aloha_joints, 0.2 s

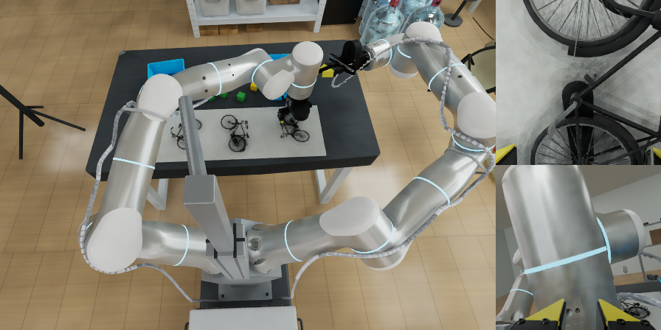R joints -34 -45 35 61 21 -17 -83, 584 -330 248, -41 90 11, 87 43 -24, 18. L joints -23 -88 -11 55 56 17 107, 551 -239 18, 0 0 -100, -26 97 0, 85. Camera -174 -47 1000, 45 1 -89, -3 -100 -2
[-0.401, -1.530, -0.184, 0.952, 0.977, 0.292, 1.863, 1.00, -0.585, -0.777, 0.617, 1.071, 0.371, -0.303, -1.457, 0.21]

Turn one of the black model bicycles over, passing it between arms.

[-0.399, -1.530, -0.179, 0.954, 0.982, 0.295, 1.862, 1.00, -0.585, -0.777, 0.617, 1.071, 0.371, -0.303, -1.457, 0.21]
